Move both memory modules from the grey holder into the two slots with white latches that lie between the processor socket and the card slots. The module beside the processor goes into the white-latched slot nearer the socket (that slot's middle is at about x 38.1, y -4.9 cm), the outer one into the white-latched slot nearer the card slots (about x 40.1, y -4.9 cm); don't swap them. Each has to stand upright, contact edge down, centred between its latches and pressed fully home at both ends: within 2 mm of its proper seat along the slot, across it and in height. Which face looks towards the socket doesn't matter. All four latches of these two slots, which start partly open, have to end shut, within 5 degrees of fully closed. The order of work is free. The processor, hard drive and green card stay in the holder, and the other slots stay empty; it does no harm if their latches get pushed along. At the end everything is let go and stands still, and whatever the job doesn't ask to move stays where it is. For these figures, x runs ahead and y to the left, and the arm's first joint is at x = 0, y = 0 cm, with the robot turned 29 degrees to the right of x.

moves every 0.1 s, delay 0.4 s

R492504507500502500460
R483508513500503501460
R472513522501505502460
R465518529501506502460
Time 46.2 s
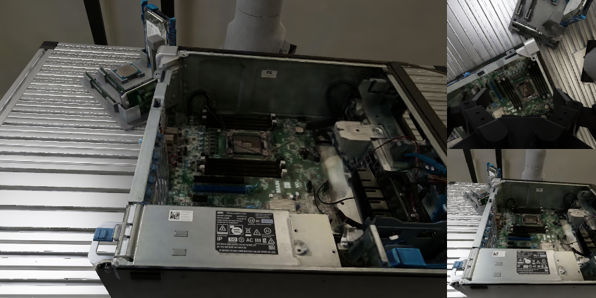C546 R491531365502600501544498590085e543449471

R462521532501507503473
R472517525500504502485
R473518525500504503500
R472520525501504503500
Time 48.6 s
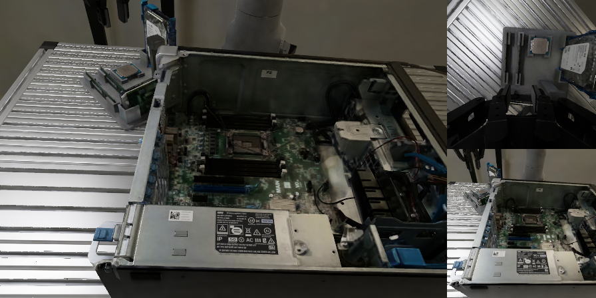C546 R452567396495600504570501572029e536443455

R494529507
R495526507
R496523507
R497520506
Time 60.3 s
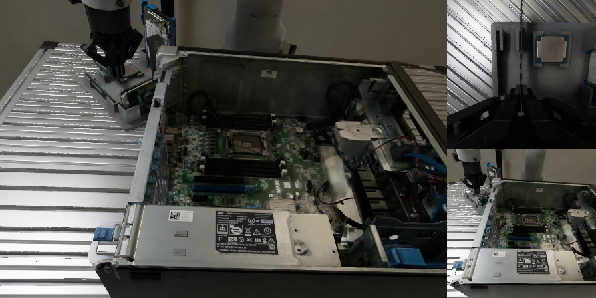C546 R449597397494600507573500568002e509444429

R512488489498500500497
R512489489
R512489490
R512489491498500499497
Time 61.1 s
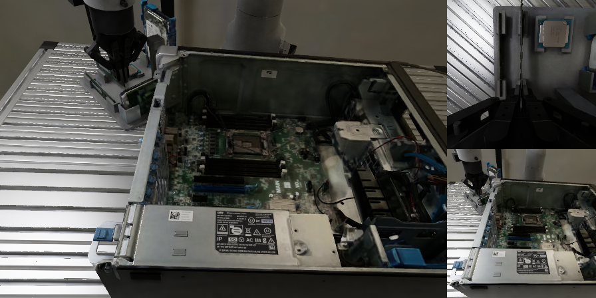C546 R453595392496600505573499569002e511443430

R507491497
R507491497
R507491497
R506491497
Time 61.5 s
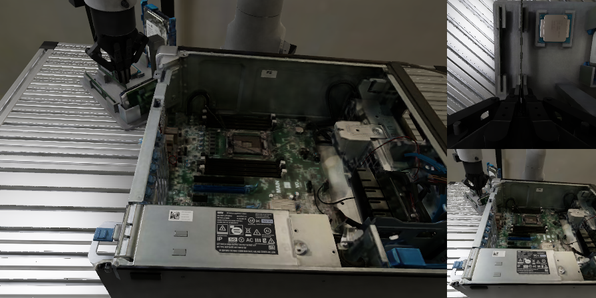C546 R454595391497600505573499568002e512443429

R504493499
R502496500
R500499501
R499501502
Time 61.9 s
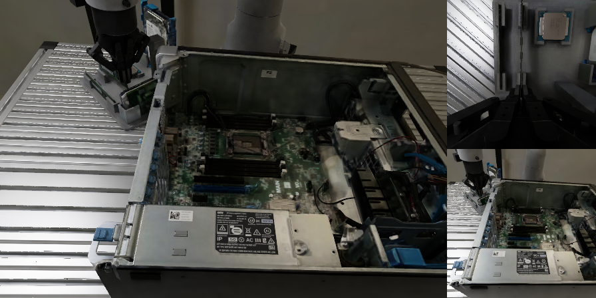C546 R455594390497600504573499569002e513443430

R499502501
R498502500
R499502499
R499502499
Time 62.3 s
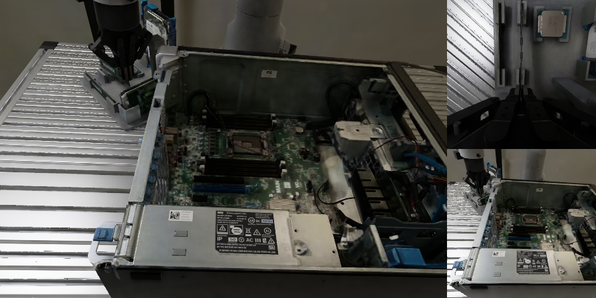C546 R456592390497600503573500569002e515442433

R499502499
R499502499
R498502500
R498502500
R498504499
R498506499
R498509499
R498510499
R496511499
R495511498
R493511499
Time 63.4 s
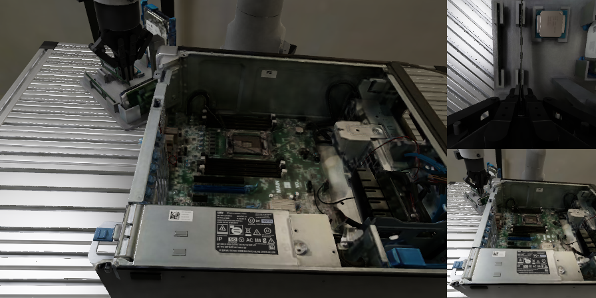C546 R457593390497600503573500568002e515442432

R492510500
R491510500
R492510500
R494511500
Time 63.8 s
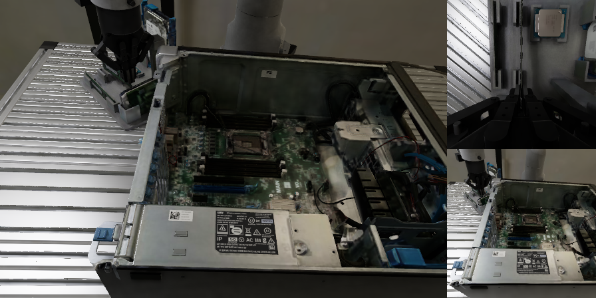C546 R457595391498600504573499568002e513442431

R495512500
R495513499
R496513499
R497514499
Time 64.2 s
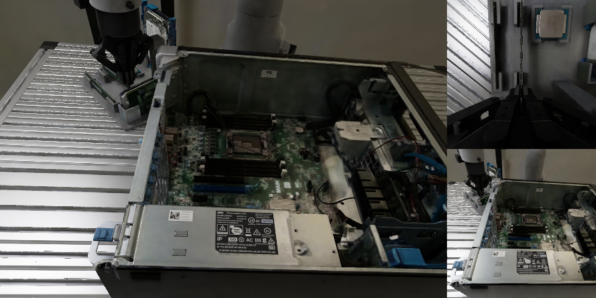C546 R456596391497600504573499568002e512443430

R497514499
R498514499
R498514499
R498514499
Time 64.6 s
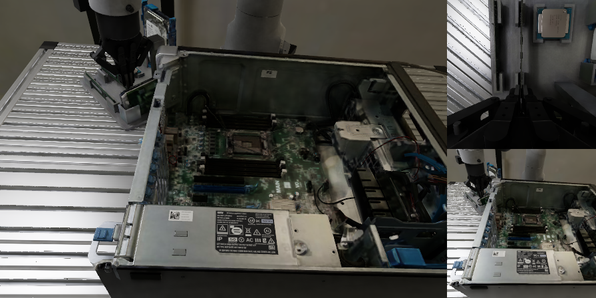C546 R456597390497600504573500568002e510443428

R498513499
R498513499
R500500500
hold
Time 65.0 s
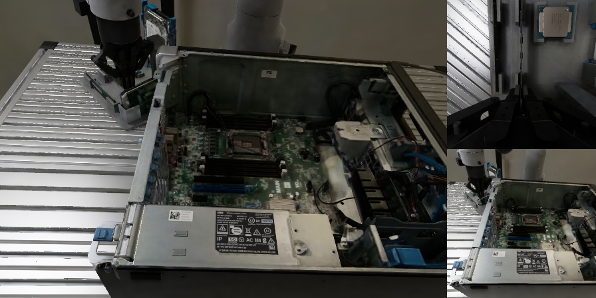C546 R456599390497600504573500568002e509444426

hold
hold
R499499500
R499498500500501500497
R498498500
R497498500
R498498500
R498498499
R498498499
R498498499
R498498499
R499499499
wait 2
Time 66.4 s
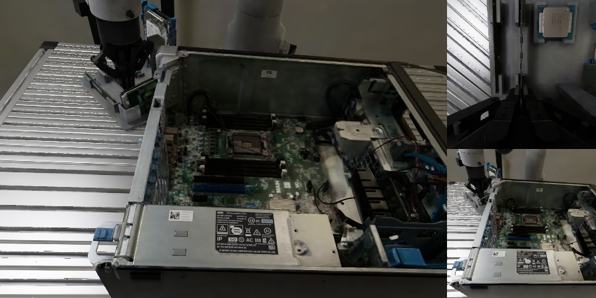C546 R456600391497600504573500568002e508444426

hold
R500501500
hold
R500503500
R500504500
R500505500
R500506500
R500507500
R500509500
R500510500
R500511499
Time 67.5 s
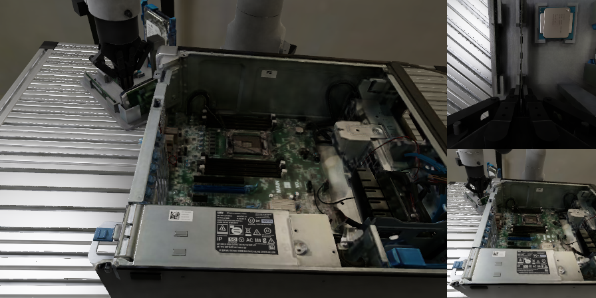C546 R455599390497600504574500567002e508444426

R500510499
R500510499
R500510499
R500510499
R500510499
R500509499
R500507500
R500504500
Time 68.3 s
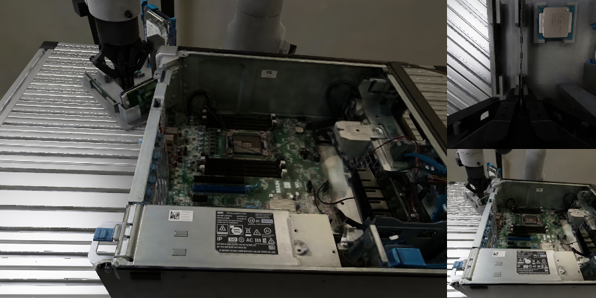C546 R455600391497600504574500567002e508444425

hold
hold
R499497500
R499497500
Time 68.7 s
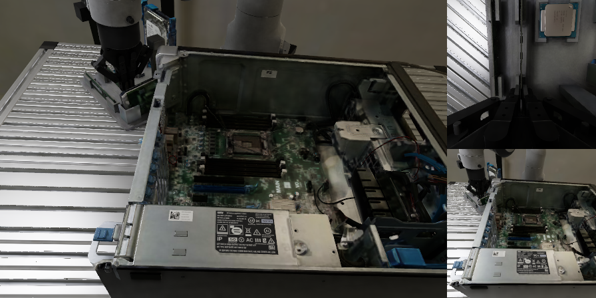C546 R455602390497600504574500567002e506445423

R499497500
R499497500
R499497500
R499497500
R499497500
R500498500
R500498501
R501498501
R501498501
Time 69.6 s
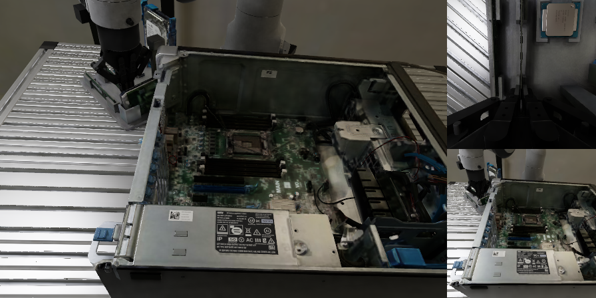C546 R455603390497600504574500568002e505446422

R501500501
R501501501
R501502500
R501504500
R501504501500500500517
R501504501500500500517
R501504501500500500517
R501504501500500500508
R501504501
R501504502
R501504502
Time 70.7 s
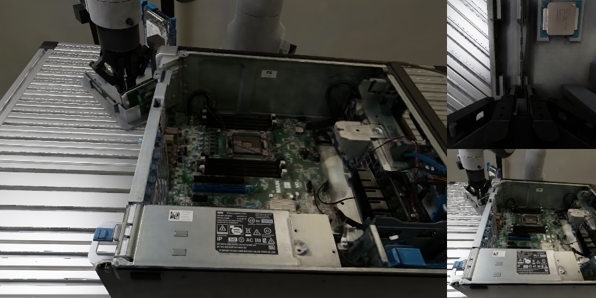C546 R455603390497600504574500568012e505446422

R501504502
R501503501
R500503500
hold
R496500504
R492499508
